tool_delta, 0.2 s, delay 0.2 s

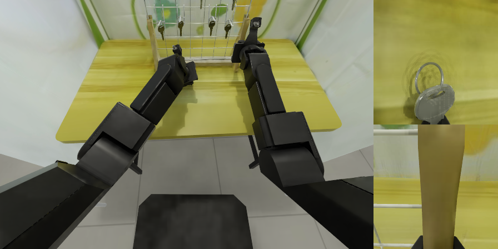R 211 361 568, -1 26 97, 100 0 1, 18. L 11 445 460, 35 81 48, 92 -40 -1, 6. Base. Camera 465, -1 87 50, 100 1 0

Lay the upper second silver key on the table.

R500500500500500500495 L499497503500499500495
